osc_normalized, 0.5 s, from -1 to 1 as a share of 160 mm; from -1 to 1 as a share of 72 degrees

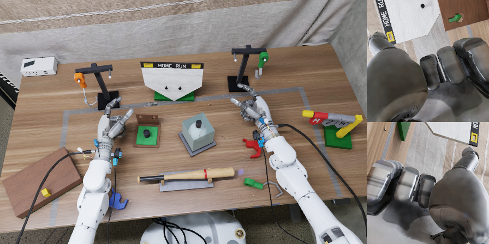R 675 -199 139, 51 86 3, -79 46 41, 95, tips -63 -107 239, -60 -221 237, -21 -138 141, 0 -139 138, 20 -145 131. L 668 201 151, 50 -86 11, 79 40 -47, 94, tips -63 108 235, -67 221 232, -21 140 139, 0 142 135, 20 148 127. Camera 115 69 1030, 47 -6 -88, -13 -99 0

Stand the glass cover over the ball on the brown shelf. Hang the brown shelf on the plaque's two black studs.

[-0.254, 0.261, 0.122, -0.315, -0.140, 0.181, 0.15, 0.069, -0.173, 0.011, 0.068, 0.211, 0.026, 0.000, 0.000, 0.000, 0.000, 0.000, 0.000, 0.000, 0.000, 0.000, -0.081, -0.019, -0.045, 0.341, -0.158, -0.182, 0.02, 0.054, 0.156, 0.013, 0.072, -0.182, 0.030, 0.000, 0.000, 0.000, 0.000, 0.000, 0.000, 0.000, 0.000, 0.000]
